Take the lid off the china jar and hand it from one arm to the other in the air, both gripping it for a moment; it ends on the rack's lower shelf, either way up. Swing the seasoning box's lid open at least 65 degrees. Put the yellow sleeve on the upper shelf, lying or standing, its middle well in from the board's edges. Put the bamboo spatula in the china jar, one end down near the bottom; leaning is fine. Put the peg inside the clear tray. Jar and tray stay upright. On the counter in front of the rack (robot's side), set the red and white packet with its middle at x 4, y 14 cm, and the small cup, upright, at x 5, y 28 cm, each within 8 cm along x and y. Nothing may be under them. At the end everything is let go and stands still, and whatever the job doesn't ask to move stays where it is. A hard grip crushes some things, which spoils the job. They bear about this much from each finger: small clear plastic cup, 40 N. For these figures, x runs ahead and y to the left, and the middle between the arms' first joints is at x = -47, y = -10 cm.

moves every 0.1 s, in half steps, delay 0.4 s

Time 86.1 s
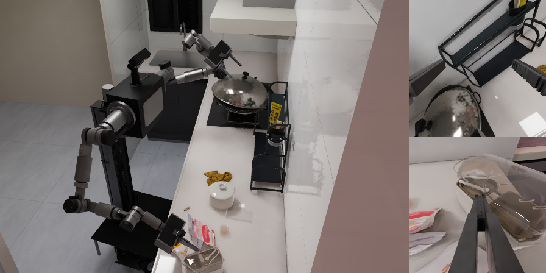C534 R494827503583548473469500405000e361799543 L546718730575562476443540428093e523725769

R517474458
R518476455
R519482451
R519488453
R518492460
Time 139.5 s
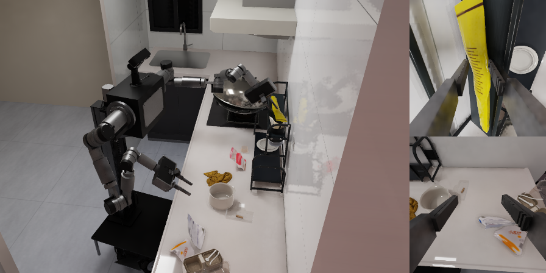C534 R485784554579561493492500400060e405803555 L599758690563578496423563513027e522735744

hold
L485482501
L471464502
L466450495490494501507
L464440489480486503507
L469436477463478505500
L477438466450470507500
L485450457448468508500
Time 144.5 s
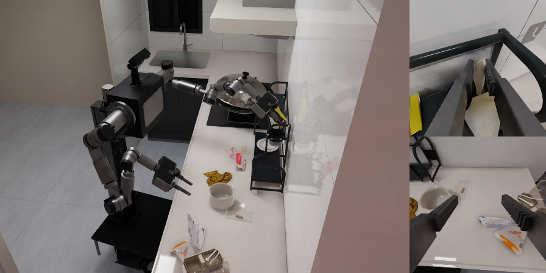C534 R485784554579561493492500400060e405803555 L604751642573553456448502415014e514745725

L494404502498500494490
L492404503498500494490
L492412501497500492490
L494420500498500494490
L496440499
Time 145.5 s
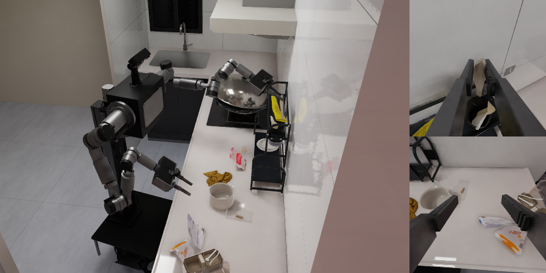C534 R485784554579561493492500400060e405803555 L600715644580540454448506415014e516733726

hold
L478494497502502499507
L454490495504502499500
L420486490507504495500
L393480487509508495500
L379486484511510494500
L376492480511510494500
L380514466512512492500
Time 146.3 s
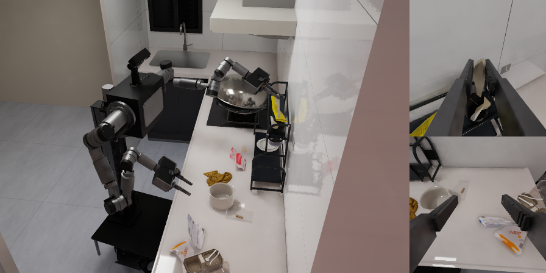C534 R485784554579561493492500400060e405803555 L595713644580540454447507415015e516732726

L385540456514512491500
L399568449514512491500
L414588444514512493500
L427600439514512493500
L437608437514510491500
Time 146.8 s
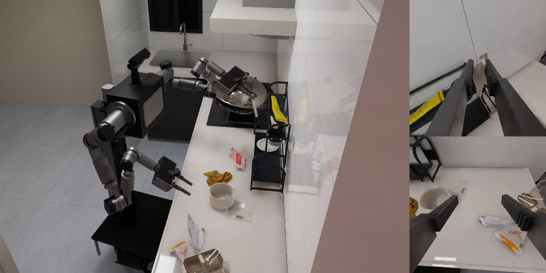C534 R485784554579561493492500400060e405803555 L563710638578539451441519422014e514732721

L437612437513510493500
L438610439513512493500
L437610437514512493500
L440610439514512493500
L437610437513512493500
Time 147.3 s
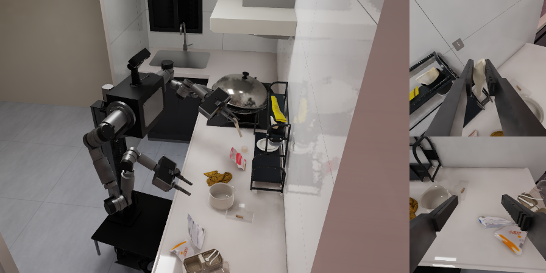C534 R485784554579561493492500400060e405803555 L541734623576540449436535432014e507744713

L440608439513510493500
L441610440514512491500
L441610440512512492500
L459604455511508494500
L470594468509508495500
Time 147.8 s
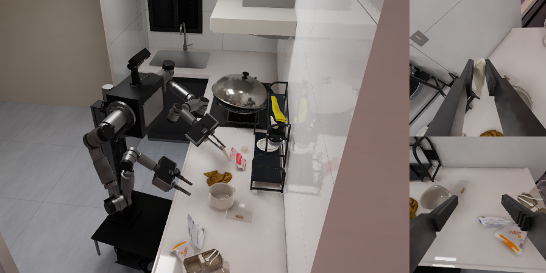C534 R485784554579561493492500400060e405803555 L523767604573541445431548445014e497757706

L488592483506506498500
L500586494
L513586506
L519582512
L522572513
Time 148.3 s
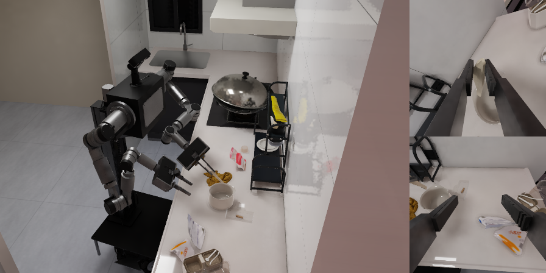C534 R485784554579561493492500400060e405803555 L512792592571542443431557456014e486764700

L519560510
L513544508
L509530507
L508524506
L508524504
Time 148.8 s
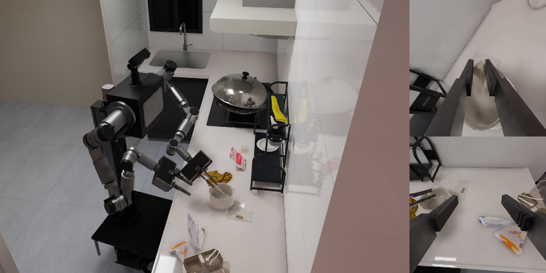C534 R485784554579561493492500400060e405803555 L516815593570543443430557457014e484773704

L503512501502500499520
L501502502501500497520
L500500500500500500512
hold
hold
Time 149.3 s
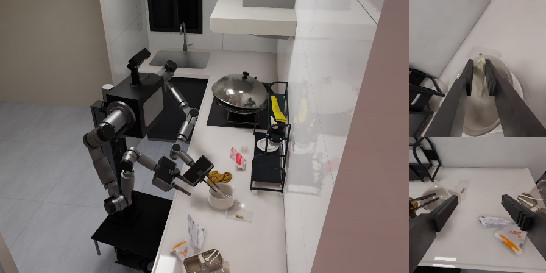C534 R485784554579561493492500400060e405803555 L518823595570543443430557457014e483776706

hold
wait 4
L487486511
L474474522
L470464530
L465454532
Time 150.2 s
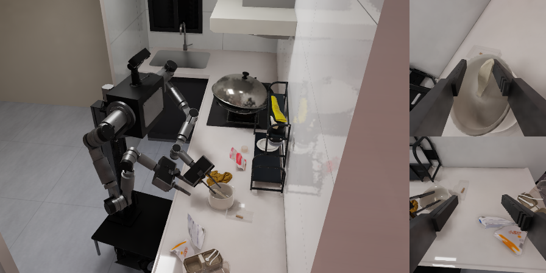C534 R485784554579561493492500400060e405803555 L518823595570543443430558458034e483776706

L471438527
L478424523
L485422516
L485424512
L490442508
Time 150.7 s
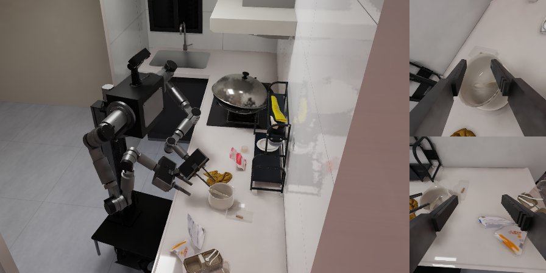C534 R485784554579561493492500400060e405803555 L511816600570543443430557458034e486776708

L493462505
L497482503
L500496500
hold
hold
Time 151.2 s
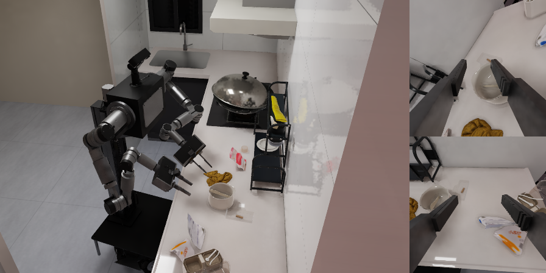C534 R485784554579561493492500400060e405803555 L506797605570543443430557458034e490770707

hold
hold
hold
hold
hold
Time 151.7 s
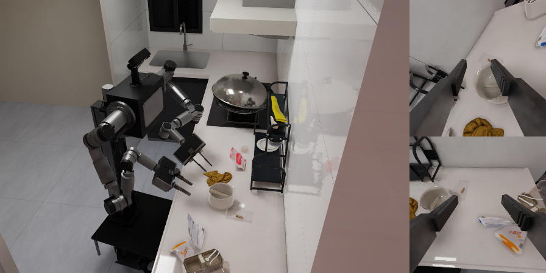C534 R485784554579561493492500400060e405803555 L506795605570543443430557457034e490769707

hold
hold
hold
hold
hold
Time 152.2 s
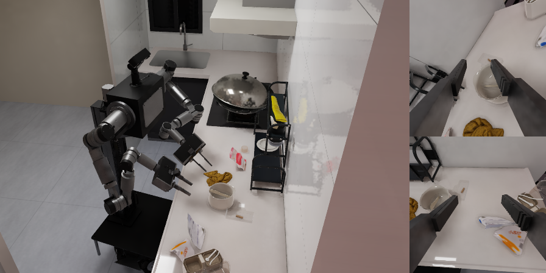C534 R485784554579561493492500400060e405803555 L506795605570543443430557457034e490769707

done
